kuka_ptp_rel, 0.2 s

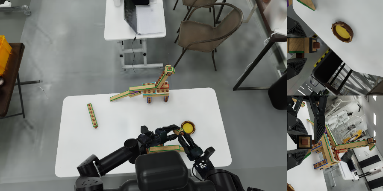R joints 16 -48 48 -89 -59 -47 6, 347 -207 197, 90 41 -15, 31 -84 -44, 31. L joints -27 21 -69 -88 153 -2 17, 379 -185 191, 30 -85 -43, 70 -12 71, 43. Camera 7 38 1464, 45 -2 -89, -7 -100 -1

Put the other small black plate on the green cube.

R: PTP_REL {A1 0.27, A2 -0.45, A3 -0.07, A4 -0.53, A5 -0.02, A6 -0.06, A7 -0.21}
R: GRIP(0.0)
L: PTP_REL {A1 -0.07, A2 -0.01, A3 0.02, A4 0.14, A5 0.00, A6 0.23, A7 0.02}
L: GRIP(0.0)
